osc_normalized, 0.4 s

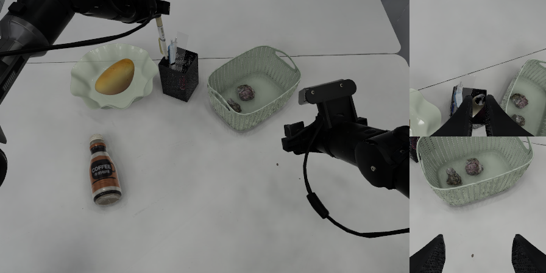R 352 -194 178, 66 20 -73, 30 -96 0, 54. L 546 88 278, 63 -41 -66, -36 -91 21, 8. Camera 22 -14 695, 51 0 -86, 1 -100 0

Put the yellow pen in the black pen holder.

[0.000, 0.000, 0.000, 0.000, 0.000, 0.000, -0.09, 0.014, -0.024, -0.011, 0.029, -0.021, -0.038, 1.00]
